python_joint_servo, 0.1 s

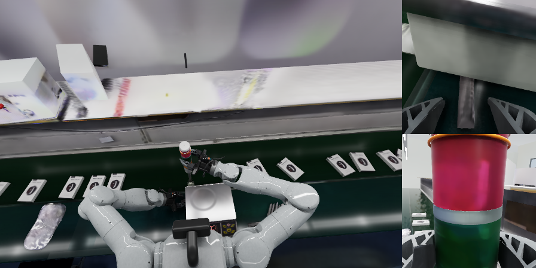R joints -154 29 150 -125 93 -16 0, 431 33 421, 47 88 4, 88 -47 5, 51. L joints 161 46 -110 -109 -72 -14 -8, 344 86 25, 17 -69 -70, -97 -25 0, 45. Camera -74 -43 1198, 64 -2 -77, -7 -100 -3
right.servo_j([-2.686, 0.499, 2.622, -2.187, 1.624, -0.273, 0.004])
right.gripper.move(0.051)
left.servo_j([2.808, 0.802, -1.914, -1.905, -1.250, -0.241, -0.139])
left.gripper.move(0.045)

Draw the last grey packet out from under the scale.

right.servo_j([-2.679, 0.490, 2.629, -2.201, 1.613, -0.289, 0.002])
right.gripper.move(0.009)
left.servo_j([2.813, 0.809, -1.914, -1.896, -1.253, -0.247, -0.139])
